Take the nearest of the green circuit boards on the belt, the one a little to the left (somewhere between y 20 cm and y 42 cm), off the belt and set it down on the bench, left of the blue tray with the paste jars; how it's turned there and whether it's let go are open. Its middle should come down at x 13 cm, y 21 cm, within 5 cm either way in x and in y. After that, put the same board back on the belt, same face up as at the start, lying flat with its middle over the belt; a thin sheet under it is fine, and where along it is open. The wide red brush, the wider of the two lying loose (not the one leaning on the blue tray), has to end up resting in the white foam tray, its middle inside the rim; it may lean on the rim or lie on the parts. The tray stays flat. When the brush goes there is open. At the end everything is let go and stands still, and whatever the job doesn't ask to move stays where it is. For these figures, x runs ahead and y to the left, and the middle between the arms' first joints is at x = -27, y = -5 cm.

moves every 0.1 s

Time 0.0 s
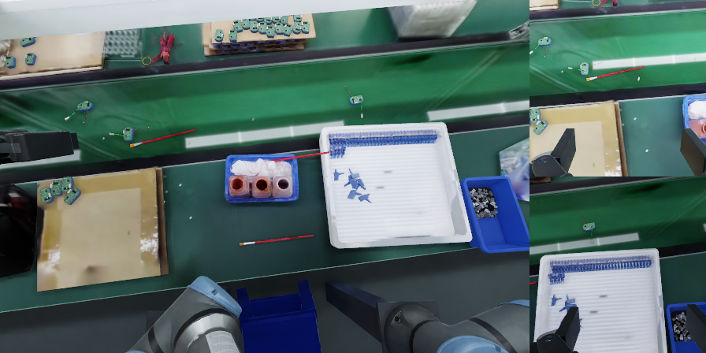C574 R607583290500587550600501500088 L421583284498587548600501504088

L498512503499505501483
L496525507497509502483
L492543512496516504483
L491552515495519505500
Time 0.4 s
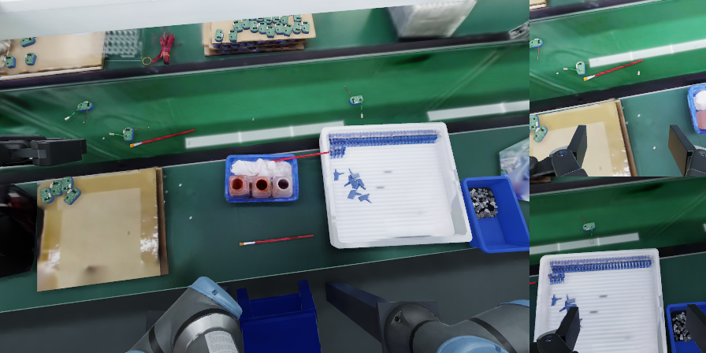C574 R607583290500587550600501500088 L420590286500589546600503494071

L489563517494524506500
L489566519493525506500
L488569519492526506500
L488569520493525506500
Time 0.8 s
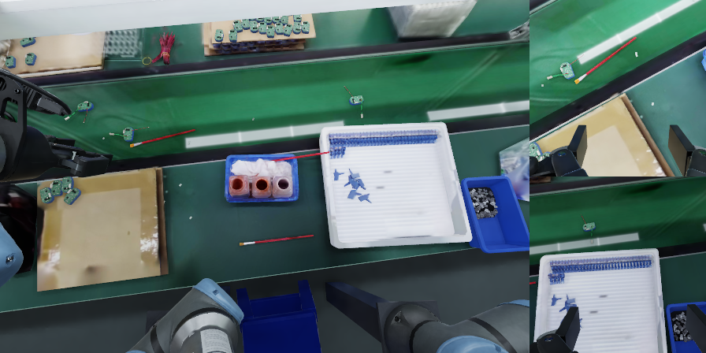C574 R607583290500587550600501500088 L416614293506592538593508464071

L488569520493526507500
L487569521493526507500
L485566524493526507500
L483565527493525506500
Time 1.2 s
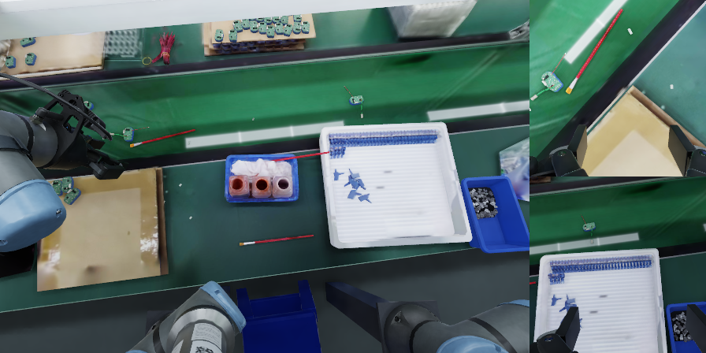C574 R607583290500587550600501500088 L411638300509596526575511435071

L481562531493526506500
L479560534493526506500
L475556539493526506500
L473553542493525506500
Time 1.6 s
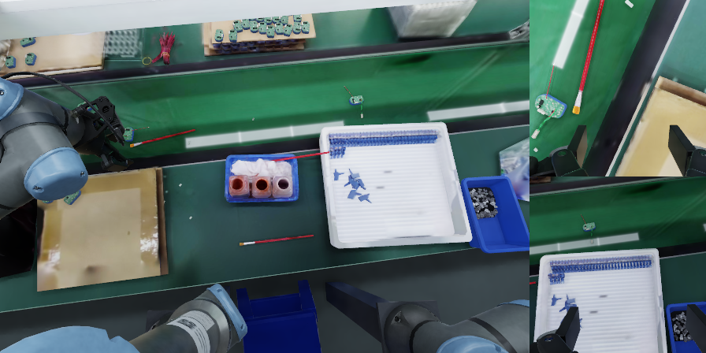C574 R607583290500587550600501500088 L402663314508599513546508412071

L470546546493525507500
L470541548493525507500
L471531546494523506500
L474525542494520504500
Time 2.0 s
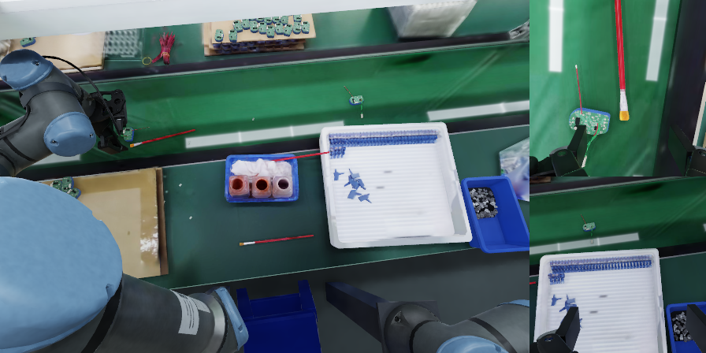C574 R607583290500587550600501500088 L392676330503600503518503402071

L481516531496514503500
L485511524497511503500
L493505511499505502500
L497502505
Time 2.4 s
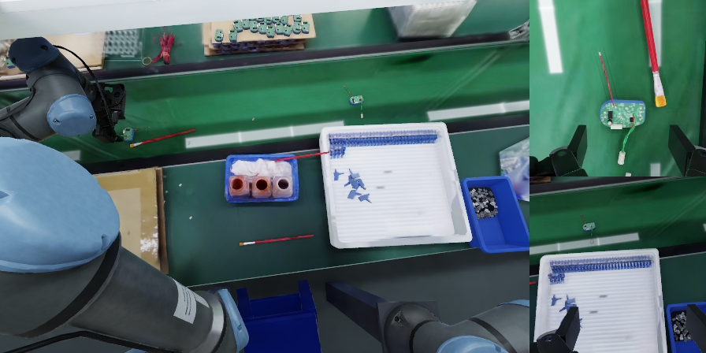C574 R607583290500587550600501500088 L387680338500600500506500400071

hold
hold
hold
L500507503
L500514505
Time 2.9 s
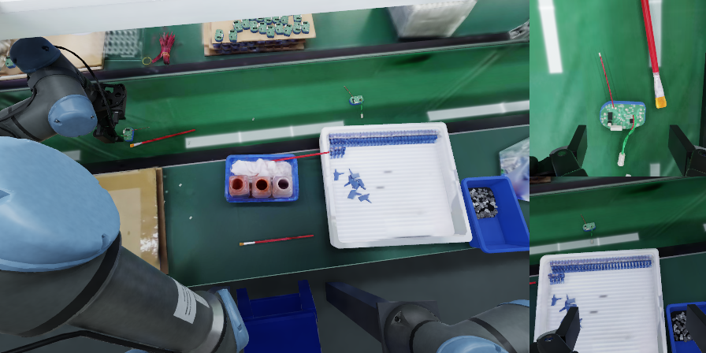C574 R607583290500587550600501500088 L387681338500600500506500400071

L500520504
L500519502
L500516500
L500513500
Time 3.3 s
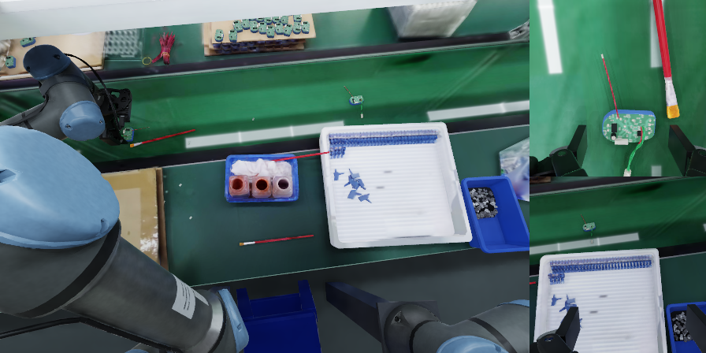C574 R607583290500587550600501500088 L387687339500600500506500400071

L501507500500500499460
L501504500500500499460
L501502500499500499460
L499501499499500500460
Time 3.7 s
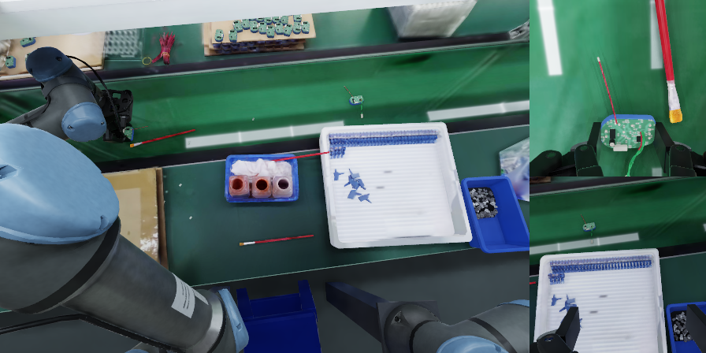C574 R607583290500587550600501500088 L387688339500600500506500400047

L499501499499500500460
L500500499500500500460
L500500500500500500460
hold
L500491500
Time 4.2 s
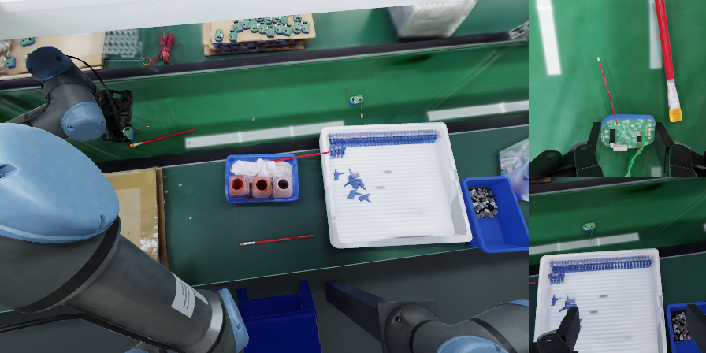C574 R607583290500587550600501500088 L387689339500600500506500400047

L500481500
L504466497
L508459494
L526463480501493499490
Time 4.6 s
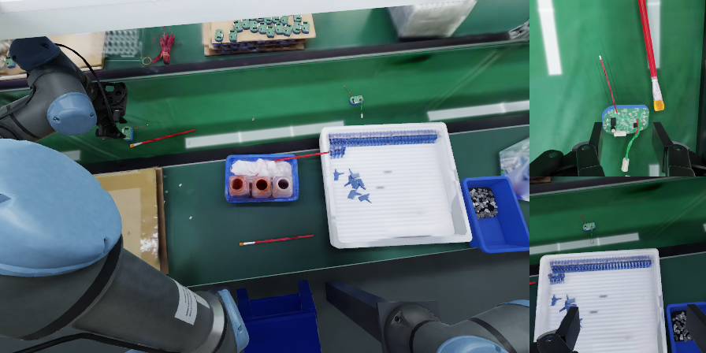C574 R607583290500587550600501500088 L389678337500600500506500400042

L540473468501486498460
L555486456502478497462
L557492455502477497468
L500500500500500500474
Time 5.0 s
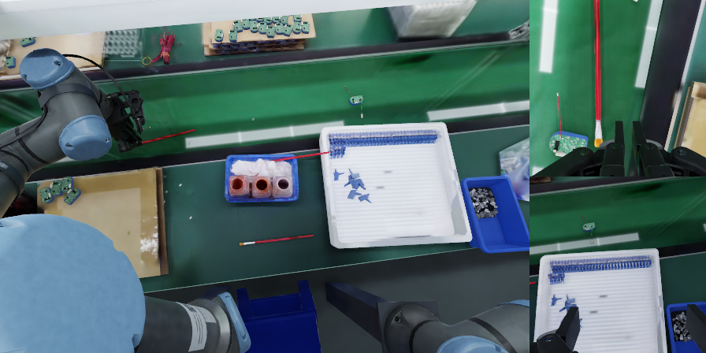C574 R607583290500587550600501500088 L406673324504600502529500404005

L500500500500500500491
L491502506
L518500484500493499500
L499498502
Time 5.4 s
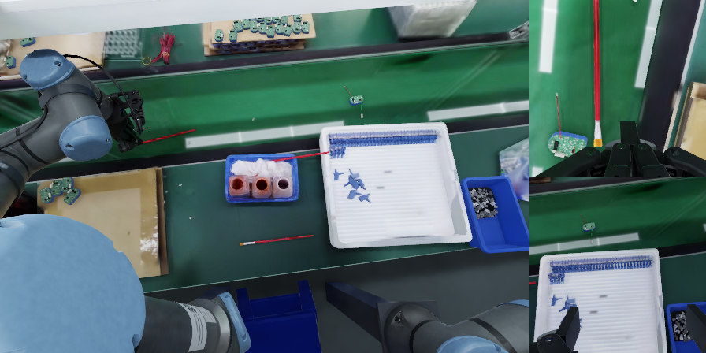C574 R607583290500587550600501500088 L405673324504600501528500404001

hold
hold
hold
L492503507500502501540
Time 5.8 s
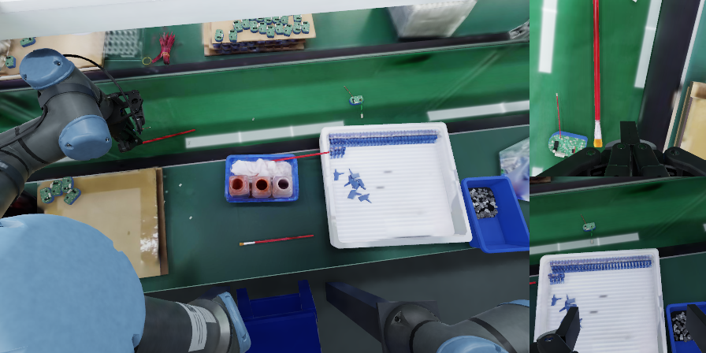C574 R607583290500587550600501500088 L405673324503600501527500404001

L485505514500505501540
L475509522500508502540
L470510525500510502540
L469511525499509502540
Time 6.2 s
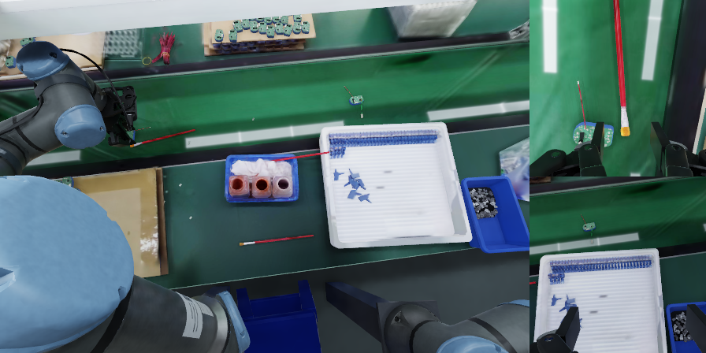C574 R607583290500587550600501500088 L398676331502600501519500402042

L471510524499509501529
L479508518499507501516
L484506514500506501500
L492503507
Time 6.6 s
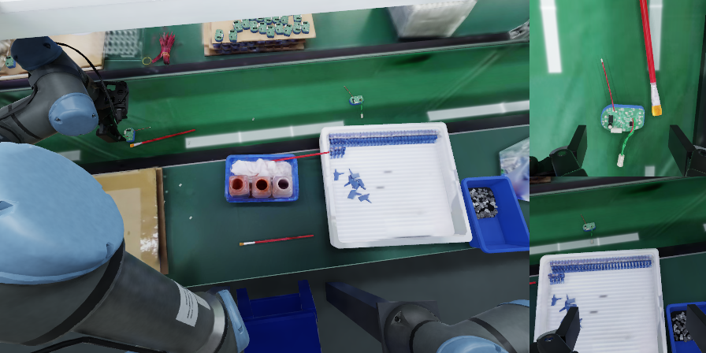C574 R607583290500587550600501500088 L389679338500600500509500400071

L496501503
hold
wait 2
L499508500
L498516500
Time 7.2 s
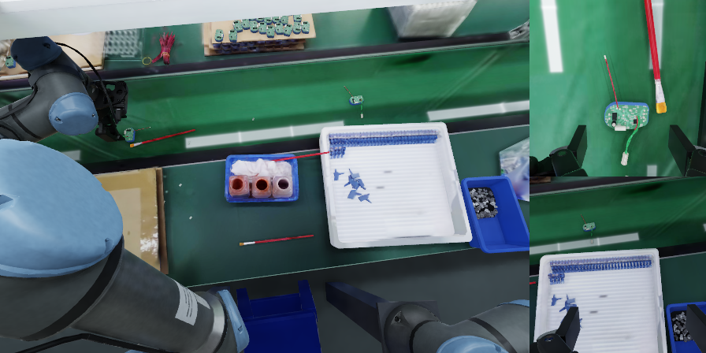C574 R607583290500587550600501500088 L388680339500600500509500400071

L499524500
L500524500
L501520500
L501514499
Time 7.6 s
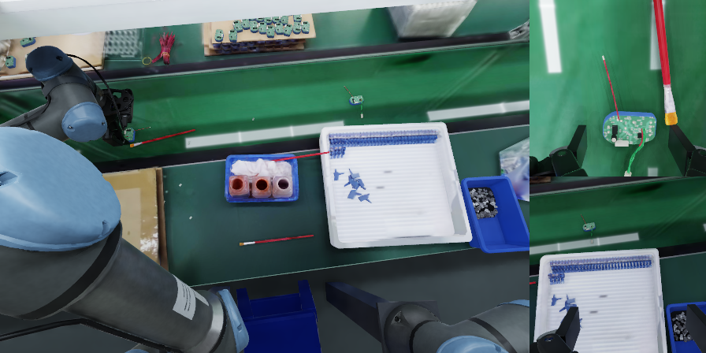C574 R607583290500587550600501500088 L388688339500600500509500400071

L501507499500500500460
L501504499500500500460
L500502500500500500460
L500501500500500500460
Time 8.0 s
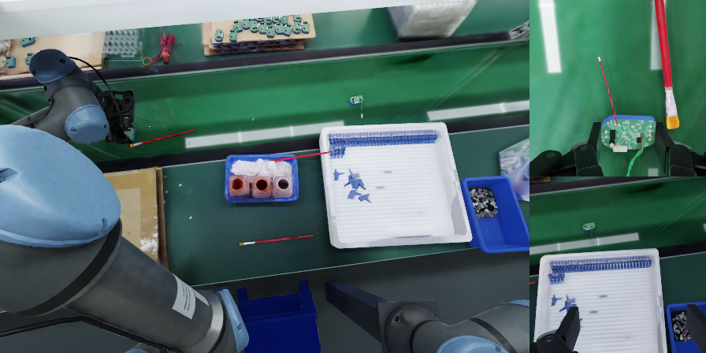C574 R607583290500587550600501500088 L388689339500600500509500400047

L500501500500500500460
L500500500500500500460
L500501500500500500460
L501491500
L501481500
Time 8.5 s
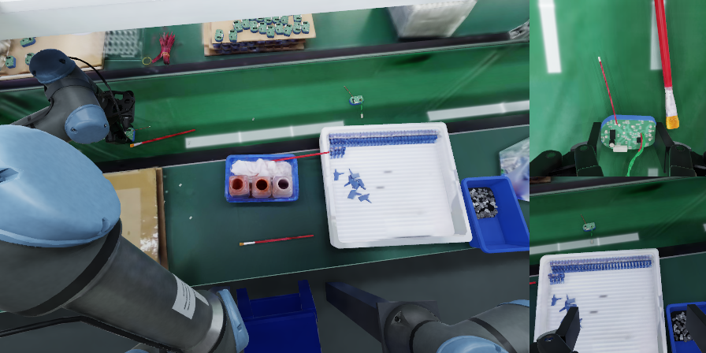C574 R607583290500587550600501500088 L388688339500600500509500400047

L504466496
L508459494
L525462480501493499490
L539471469501486497490
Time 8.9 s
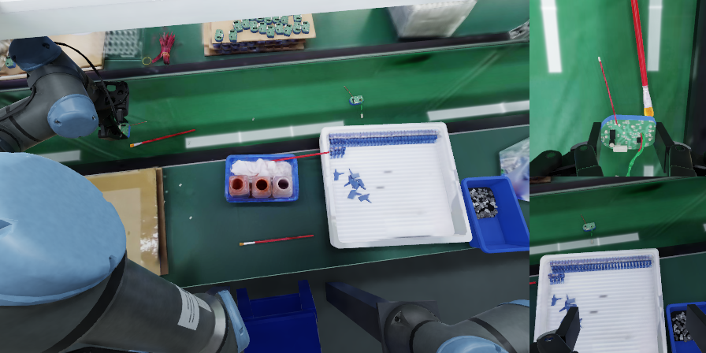C574 R607583290500587550600501500088 L393675334500600501513500401047

L553484457502479496490
L557492455502477496490
L560498453502475496490
L559498453502475496490
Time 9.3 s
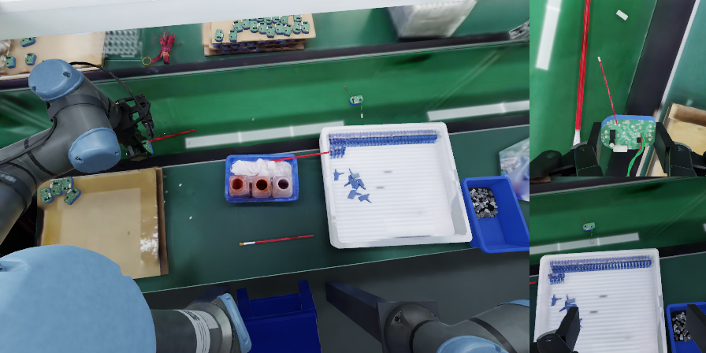C574 R607583290500587550600501500088 L411673320505600503538501407047

L559498453502475496490
L559499453503476496490
L559500454503476496490
L558501454503476496490
